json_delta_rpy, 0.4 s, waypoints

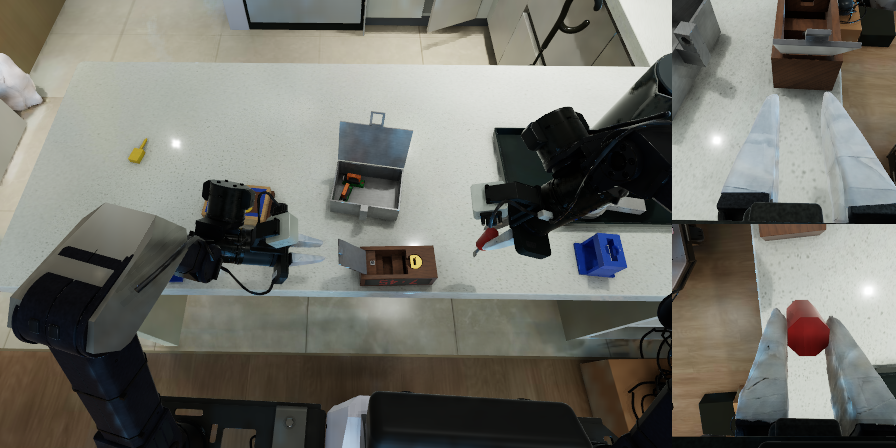R 316 -154 154, -1 34 -94, 100 -3 -2, 19. L 305 118 89, 10 -92 -38, -99 -10 0, 20. Camera 72 74 691, 43 2 -90, 4 -100 0

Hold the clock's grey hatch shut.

{"right": {"position": {"x": -2.1, "y": 36.1, "z": 5.1}, "rotation": {"roll": 0.3, "pitch": -0.9, "yaw": 0.5}, "grip": 0.00}, "left": {"position": {"x": -2.0, "y": -18.3, "z": -7.1}, "rotation": {"roll": -2.4, "pitch": -0.8, "yaw": -3.0}, "grip": 0.20}}
